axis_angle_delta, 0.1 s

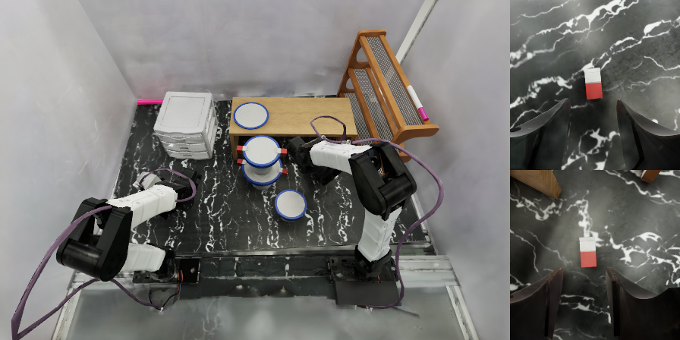R 334 -245 46, 34 -70 -63, -90 -44 -1, 45. L 223 353 43, 33 76 -56, 92 -39 1, 46. Camera -122 11 846, 51 2 -86, 0 -100 -2

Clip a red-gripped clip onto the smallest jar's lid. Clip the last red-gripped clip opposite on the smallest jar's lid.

right position: 0.2 0.0 -0.3; rotation: 0.23 -0.03 0.97 2.1; gripper: 4.6
left position: 0.4 0.1 -0.4; rotation: -0.18 0.15 0.97 3.3
